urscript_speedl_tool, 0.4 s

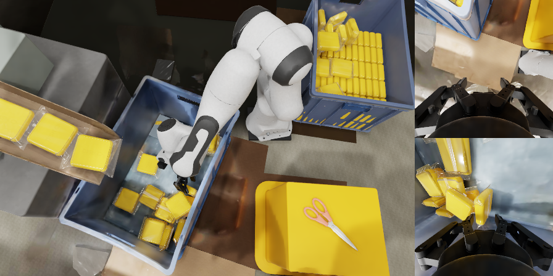R -75 1056 163, 18 86 -47, 42 37 83, 55. L -74 842 -290, 0 100 0, 100 0 -1, 85. Camera 1152, 0 94 33, 100 0 0

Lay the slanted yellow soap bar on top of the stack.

speedl(in_tool([0.004, 0.004, 0.012, 0.00, 0.00, 0.00]), a=5) # right
rq_move(89) # right
speedl(in_tool([0.000, 0.000, 0.000, 0.00, 0.00, 0.00]), a=5) # left
rq_move(0) # left
